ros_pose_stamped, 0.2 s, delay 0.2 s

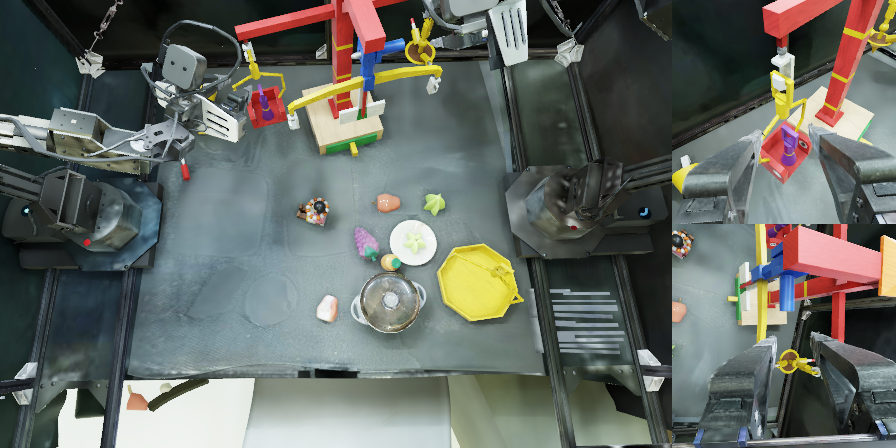R 136 -140 412, 29 56 -78, 83 26 50, 27. L 175 160 249, 80 -47 -37, -50 -86 1, 37. Camera -257 -3 828, 29 0 -96, -2 -100 0
right_pose: {position: {x: 0.1362, y: -0.1402, z: 0.4125}, orientation: {x: -0.511, y: -0.792, z: -0.334, w: 0.031}}
right_gripper: {position: 0.0274}
left_pose: {position: {x: 0.1746, y: 0.1603, z: 0.2489}, orientation: {x: 0.800, y: -0.215, z: 0.539, w: 0.149}}
left_gripper: {position: 0.0370}

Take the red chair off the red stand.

right_pose: {position: {x: 0.1360, y: -0.1404, z: 0.4124}, orientation: {x: -0.510, y: -0.792, z: -0.333, w: 0.031}}
right_gripper: {position: 0.0278}
left_pose: {position: {x: 0.1852, y: 0.1541, z: 0.2428}, orientation: {x: 0.800, y: -0.216, z: 0.540, w: 0.147}}
left_gripper: {position: 0.0361}
